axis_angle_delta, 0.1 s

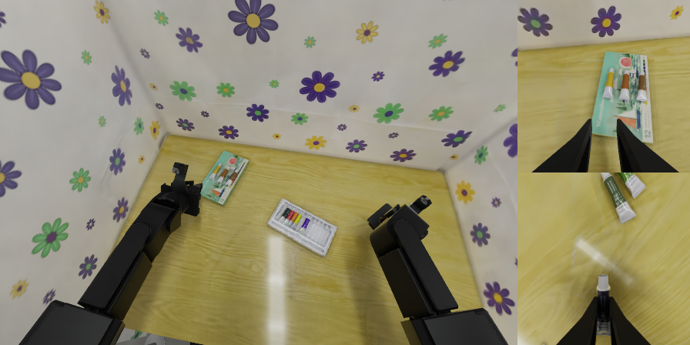R 402 -324 53, 20 -25 -95, -81 -59 -1, 11. L 520 203 93, 79 -23 -58, -29 -96 -1, 25. Base. Camera 214 28 678, 51 -1 -86, 0 -100 1

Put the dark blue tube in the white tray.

right position: 0.4 5.0 0.5; rotation: -0.03 -0.22 0.98 6.3; gripper: 0.0
left position: 0.0 0.0 0.0; rotation: -0.76 0.34 -0.55 0.1; gripper: 2.5
base: 0.0 0.0 0.0
